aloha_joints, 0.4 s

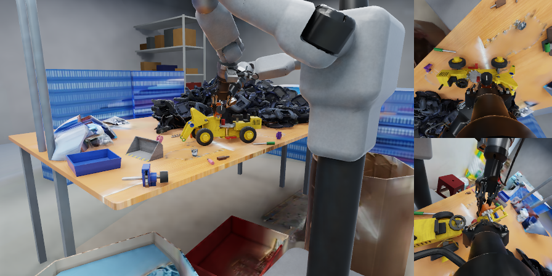R joints 27 46 -68 71 40 30 -64, 538 -57 126, -10 77 -63, 75 48 46, 0. L joints 120 65 -87 -107 33 -26 37, 513 -27 130, 42 -25 -88, 55 84 2, 32. Camera -249 853 295, 67 -71 -23, -73 -68 0
[2.098, 1.143, -1.527, -1.869, 0.579, -0.459, 0.638, 0.36, 0.475, 0.804, -1.195, 1.236, 0.702, 0.527, -1.122, 0.00]

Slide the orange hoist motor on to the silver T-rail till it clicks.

[2.104, 1.155, -1.529, -1.844, 0.582, -0.463, 0.633, 0.00, 0.476, 0.798, -1.195, 1.256, 0.698, 0.517, -1.114, 0.00]
